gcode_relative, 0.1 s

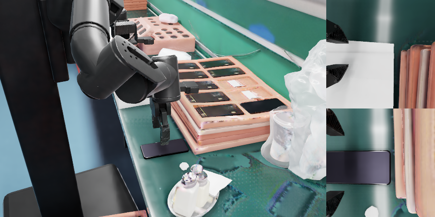R 168 -283 48, 0 1 -100, -13 -99 -1, 96. L 203 198 58, 1 0 -100, -4 -100 0, 41. Camera -153 -1071 674, 33 79 -51, 92 -39 0

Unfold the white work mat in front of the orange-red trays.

T1 G91 G1 X1.5 Y0.2 Z-10.3 A0.0 B0.0 C0.0 S95.7
T2 G91 G1 X1.3 Y-0.8 Z-8.8 A0.0 B0.0 C0.0 S39.7
